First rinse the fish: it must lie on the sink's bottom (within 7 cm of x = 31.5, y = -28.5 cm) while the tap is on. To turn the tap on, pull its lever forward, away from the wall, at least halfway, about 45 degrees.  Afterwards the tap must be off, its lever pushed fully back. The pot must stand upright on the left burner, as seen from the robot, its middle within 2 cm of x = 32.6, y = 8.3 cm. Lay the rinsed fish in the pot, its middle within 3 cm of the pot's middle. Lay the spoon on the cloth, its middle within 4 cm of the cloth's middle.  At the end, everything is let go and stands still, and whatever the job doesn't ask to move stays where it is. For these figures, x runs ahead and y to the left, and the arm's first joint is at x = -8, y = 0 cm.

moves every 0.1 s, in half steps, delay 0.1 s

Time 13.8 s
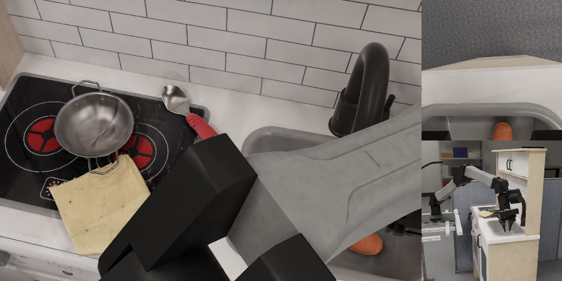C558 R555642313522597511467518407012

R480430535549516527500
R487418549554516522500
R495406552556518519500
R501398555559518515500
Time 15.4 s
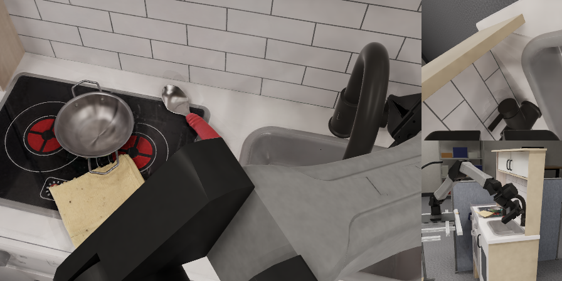C558 R553617342513562577439566457000

R523508524485532496500
R527512513486530494500
R525514505486526494500
R520508499490518494500
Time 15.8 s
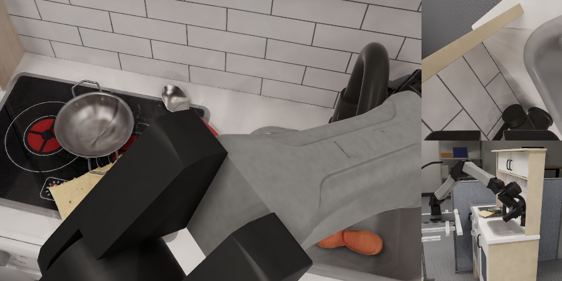C558 R554620348522567570434564460000

R513508495491512496500
R510514493491510496500
R507518492492508497500
R502520495495504498500
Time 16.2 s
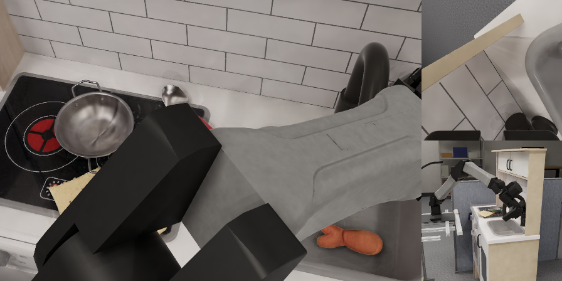C558 R557621348528569567434564461000

R499522494495502498500
R497522495
R495520494
R493518495495500503500
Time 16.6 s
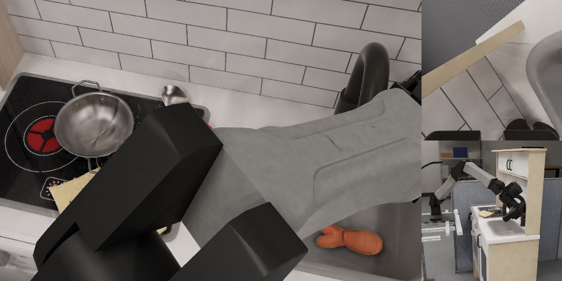C558 R558622348530569566435565462000

R493518495495500503500
R493516495495500503500
R490516494496500504500
R492516493496500504500
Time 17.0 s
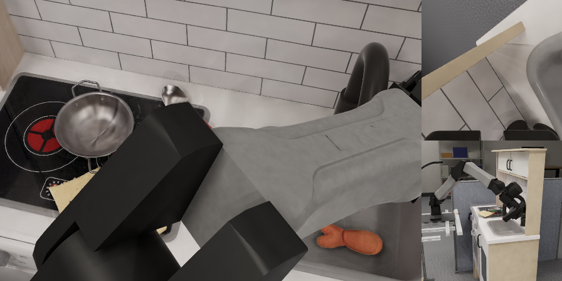C558 R558622348531569566435566462000

R490516494496500504500
R490514494496500504500
R490514494496500504500
R490514494494500505500
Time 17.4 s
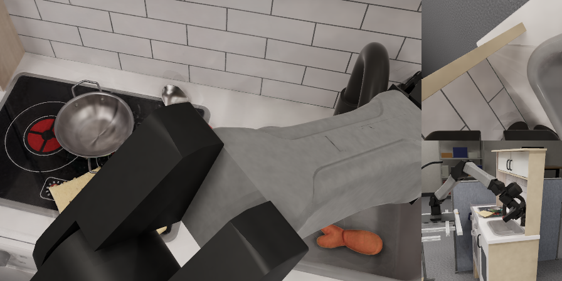C558 R558623348532568566435566462000

R486522480501486506500
R481528467505474506500
R476532452508458503500
R468536445509448500500
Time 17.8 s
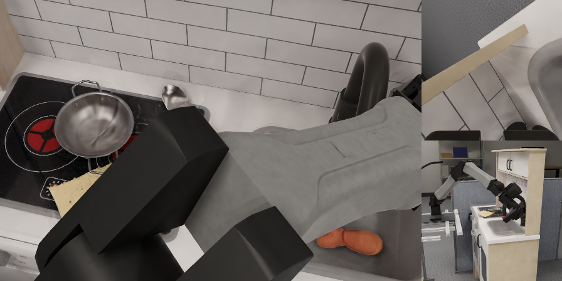C558 R558623347529567569438568460000

R468536440504448494500
R468530445498448487500
R469514448503448479500
R475500450511448472500
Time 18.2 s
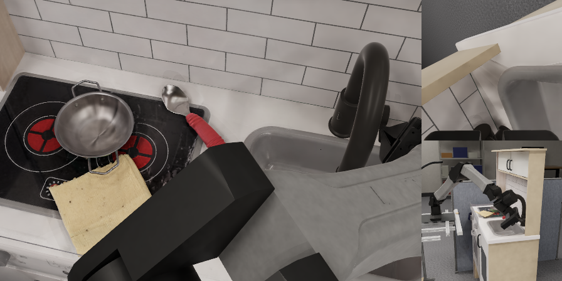C558 R554628338515567573450569447000

R479502459509462482500
R483510457512464480500
R498498470520466472500
R511488481523470470500
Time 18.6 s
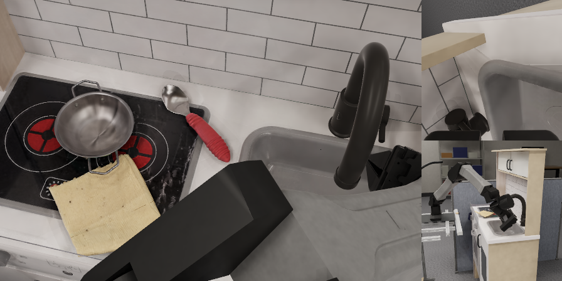C558 R547633330503566575468572439000

R520486486525474465500
R526486489525476465500
R529486492527478464500
R536480495525482465500
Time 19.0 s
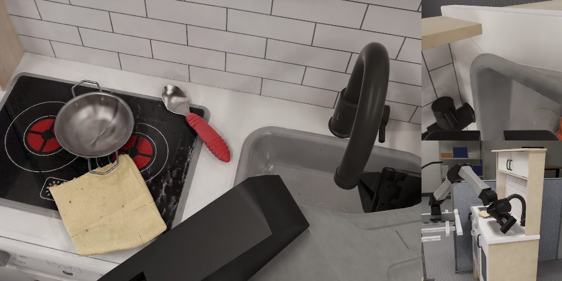C558 R545635327498561579481577439000

R538482499526484462500
R537486502527484460500
R536488504529484459500
R537484506525488465500
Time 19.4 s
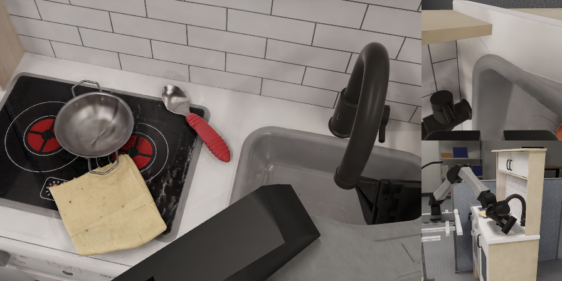C558 R544637326498557582492581443000

R538476505521494470500
R540472504519498475500
R540470504516498478500
R540464504517500480500
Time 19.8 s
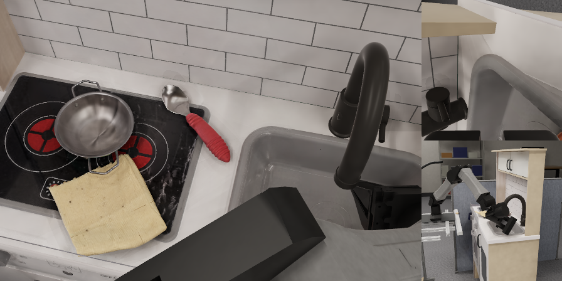C558 R544639326498555583498583445000

R541464506517500480500
R538466505513500482500
R530472507511500486500
R521478510508500489500
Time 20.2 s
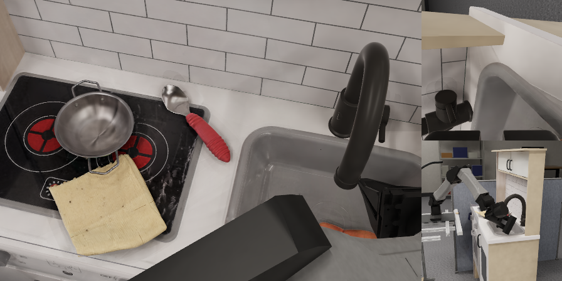C558 R547636325500551586502586449000

R511488508504500494500
R502496504
hold
hold
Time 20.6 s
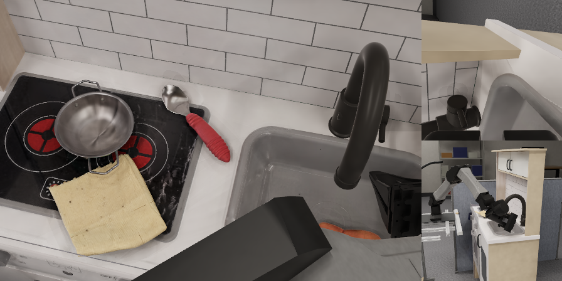C558 R549634326502548587506587452000

hold
R503504523495512507500
R508508543490526512500
R515508557489534514500
R513508565488538517500
R509490549498528519500
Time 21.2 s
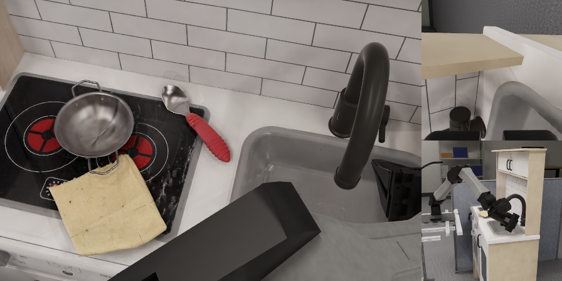C558 R551634332508551586498586449000

R512474528507520519500
R516458510518512513500
R520442504528506506500
R519432506538502499500
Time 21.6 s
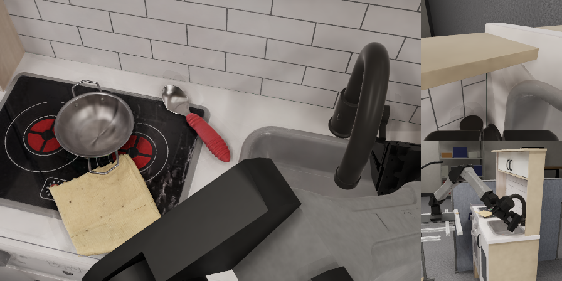C558 R551632338510550586486586452000

R515428508543502496500
R509446513544508494500
R509454518542514490500
R509458518535514489500
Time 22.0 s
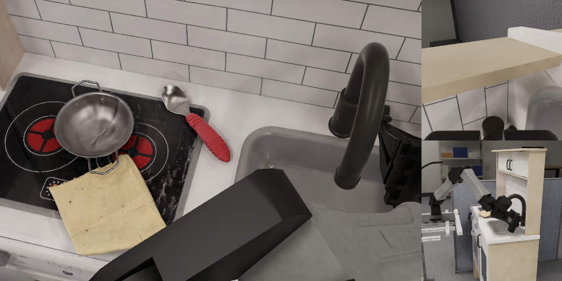C558 R552626339513534593483593468000

R513462521528516488500
R515468521521518487500
R512480523517520489500
R505494524513520494500
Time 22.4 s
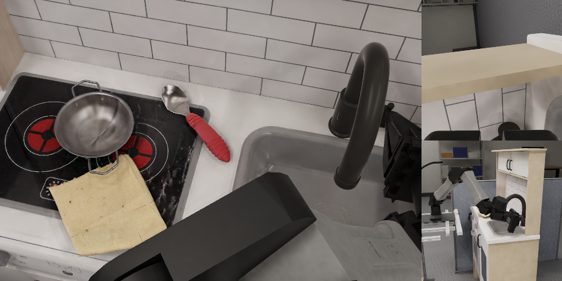C558 R555622341520522595486597481000

R505500522511520495500
R504504516507514496500
R500510509504510500500
R497512508501508502500
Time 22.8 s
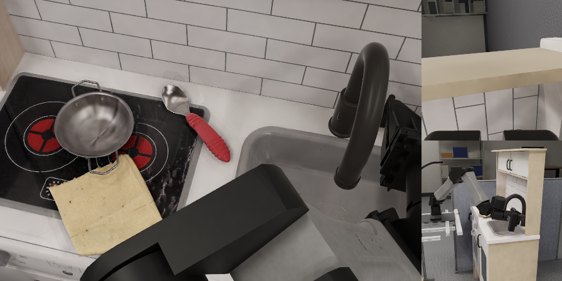C558 R555621343527516595488598487000

R497512508501506502500
R497512508500506500500
R497512508500506500500
R499512507
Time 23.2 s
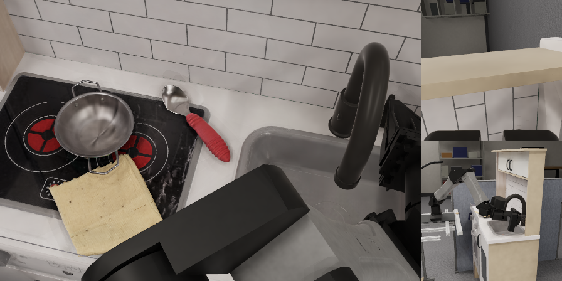C558 R555621343528515595488599488000

R499512507
R499512507
R498512505
R498512505
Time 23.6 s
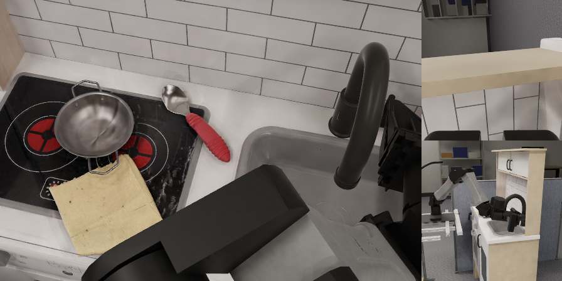C558 R555620343528514595488599489000

R492512479487490505500
R486512454478476509500
R484510445464480513540
R484494441459486516540
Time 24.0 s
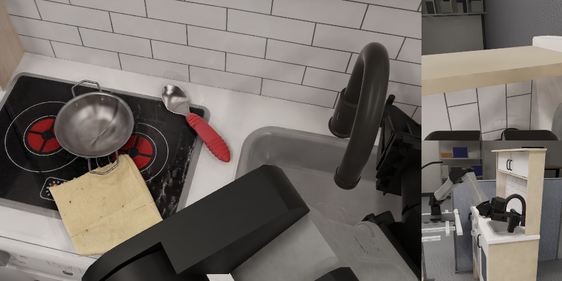C558 R554625342523523594485597480007

R488472441455494514540
R490456449456496511518
R493458450453498508500
R488470445449500510500
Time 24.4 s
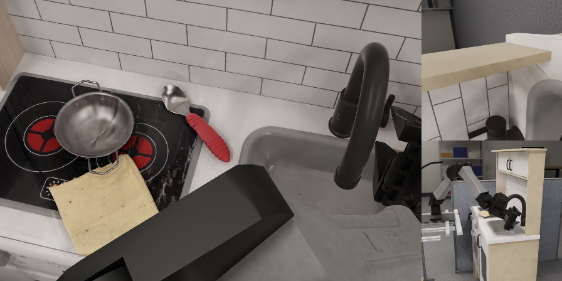C558 R554624337521540589481591463047

R484482441447502511500
R478486437445502512500
R476484438445500510500
R476474438445500507500
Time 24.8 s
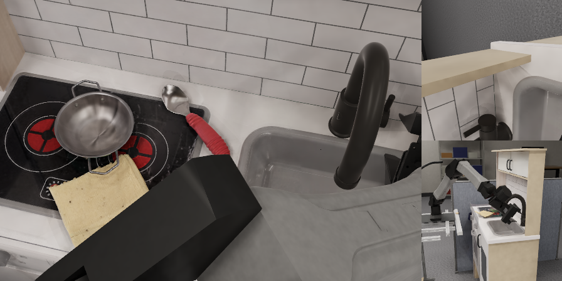C558 R555624331522564574476577441047

R475470441448498504500
R469474444446496505500
R469478446454496505500
R470482450458494505500
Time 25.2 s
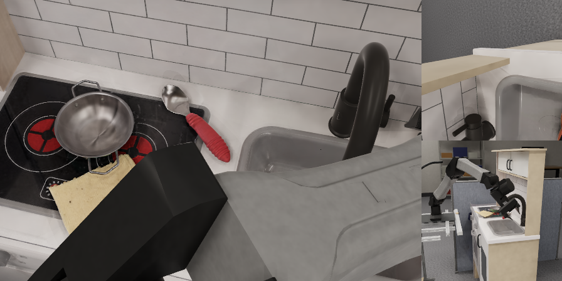C558 R555621327524577559477564426047

R471498456471496508500
R472506462479496511500
R474510471486496512500
R478506478492494511500
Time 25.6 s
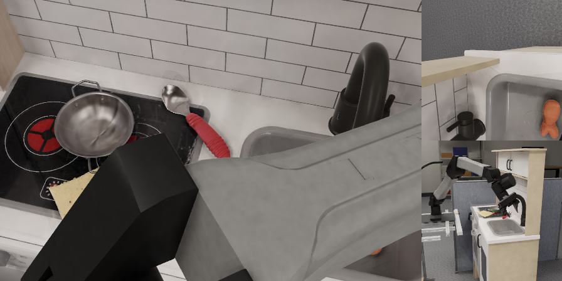C558 R554619323525584549478554419047

R480500483496494509500
R484498486497494508500
R487498488499496507500
R492498493
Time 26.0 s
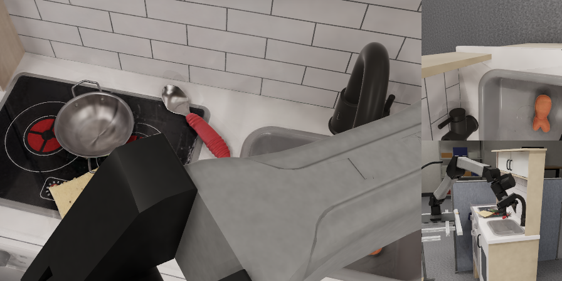C558 R551620321522586546478550417047

R495500498
hold
hold
hold
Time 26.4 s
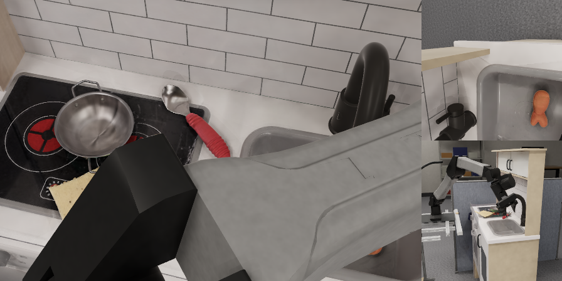C558 R550620321519586547478550416047

R504498498
R504498498
R504498498
hold
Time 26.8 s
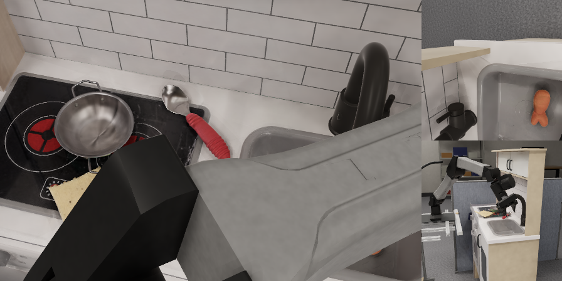C558 R550620321519586547478550417047

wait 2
R506524486487502497500
R510550470474504497500
R510578457461506497500
R507600447452508497500
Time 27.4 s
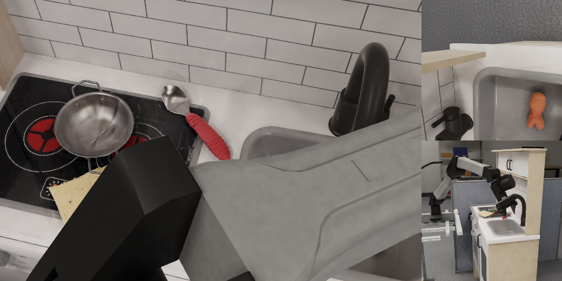C558 R552624319521589541477545414047

R503604445445506498500
R500602446441504498500
R492600462445500503500
R488592477453498504500
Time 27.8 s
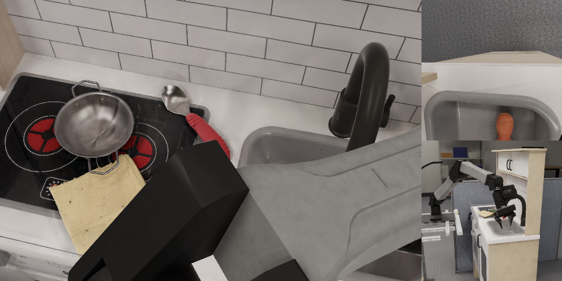C558 R554638312522595520473526407047

R479574490467498501500
R476560496479498499500
R477546503487500497500
R481544507494500496500
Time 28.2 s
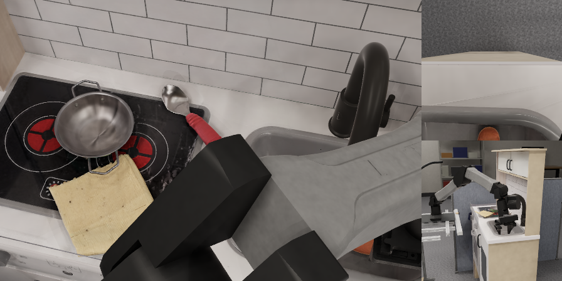C558 R550650310518598506474511404047

R490532512497500495500
R493526513497500495500
R495516512497502495500
R495512507
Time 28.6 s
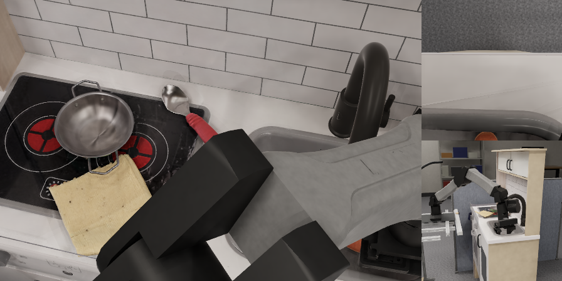C558 R549655310519598506475510404047

R494510505
R493510504
R493510504
R491510504
